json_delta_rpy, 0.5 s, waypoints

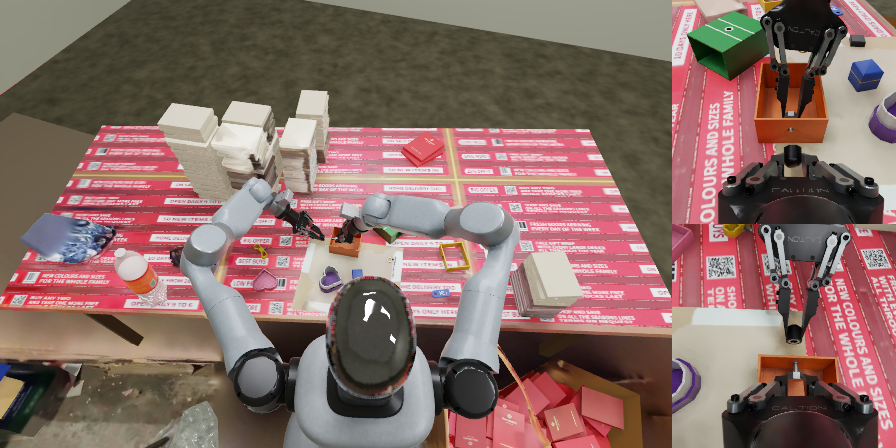R 566 72 35, 19 43 -88, 98 -17 13, 18. L 576 133 35, -13 -69 -71, -98 18 0, 20. Camera -154 36 1192, 56 3 -83, 3 -100 -2

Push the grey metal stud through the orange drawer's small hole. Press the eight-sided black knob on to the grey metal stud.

{"right": {"position": {"x": 1.8, "y": 6.8, "z": 0.3}, "rotation": {"roll": -0.2, "pitch": -0.1, "yaw": 0.1}, "grip": 0.00}, "left": {"position": {"x": 0.0, "y": -0.1, "z": 0.0}, "rotation": {"roll": 0.0, "pitch": -0.1, "yaw": 0.1}, "grip": 0.00}}
